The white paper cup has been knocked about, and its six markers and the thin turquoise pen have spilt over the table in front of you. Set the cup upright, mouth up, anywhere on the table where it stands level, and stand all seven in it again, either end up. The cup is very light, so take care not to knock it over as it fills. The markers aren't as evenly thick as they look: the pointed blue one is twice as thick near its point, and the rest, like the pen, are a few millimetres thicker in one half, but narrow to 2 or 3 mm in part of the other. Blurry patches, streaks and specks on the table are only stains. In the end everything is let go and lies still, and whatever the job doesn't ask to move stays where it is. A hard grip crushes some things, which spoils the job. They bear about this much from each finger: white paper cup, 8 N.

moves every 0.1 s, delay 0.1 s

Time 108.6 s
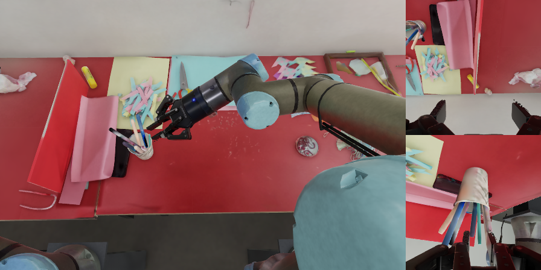C566 R467654320417545467541511410026 L399591327499589545400499500087

R507490504
R508490504
R510486505
R510487505
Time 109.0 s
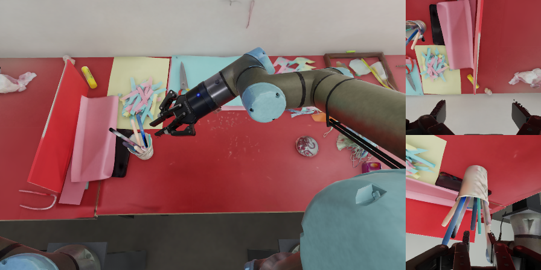C566 R470650321417545467541511410026 L399591327499589545400499500087

R507490503
R504495502
R501499501
hold
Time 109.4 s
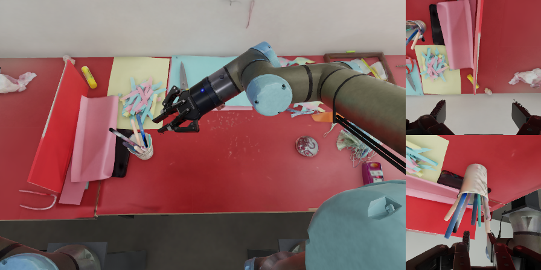C566 R472647322417545467541511410026 L399591327499589545400499500087

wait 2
R505498501
R514494503
R527487504500500499500
R538480503
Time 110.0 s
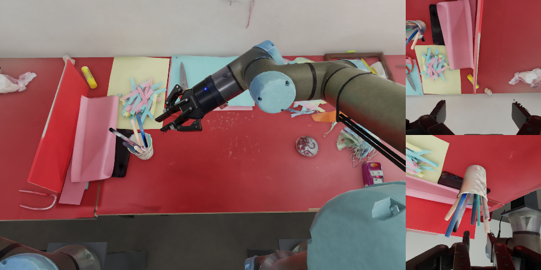C566 R475646323417545467541511410026 L399591327499589545400499500087

R544475499
R544473495
R540473492
R532477492
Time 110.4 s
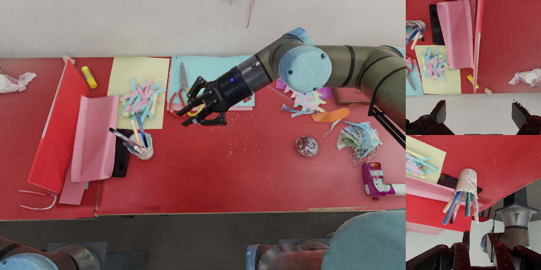C566 R490637322417546467541510410026 L399591327499589545400499500087

R521484494
R509493497
R503498499
hold
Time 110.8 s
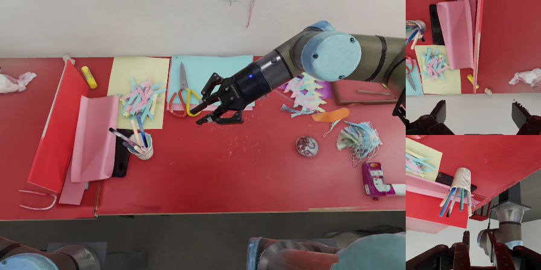C566 R497632320417546467541510410026 L399591327499589545400499500087

hold
hold
hold
hold
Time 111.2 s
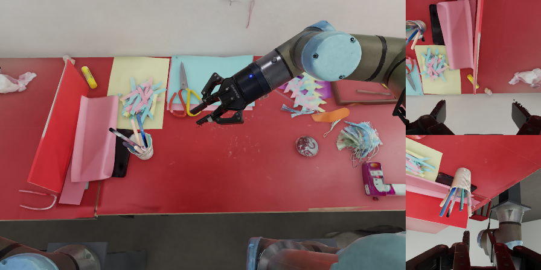C566 R497632320417546467541511410026 L399591327499589545400499500087

hold
hold
hold
hold
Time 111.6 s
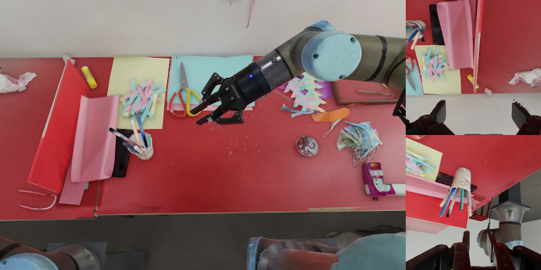C566 R497632320417546467541511410026 L399591327499589545400499500087

hold
hold
hold
hold
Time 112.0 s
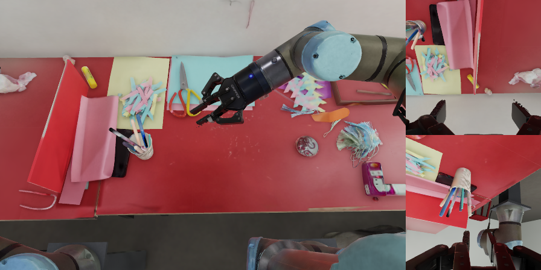C566 R497632320417546467541511410026 L399591327499589545400499500087

done
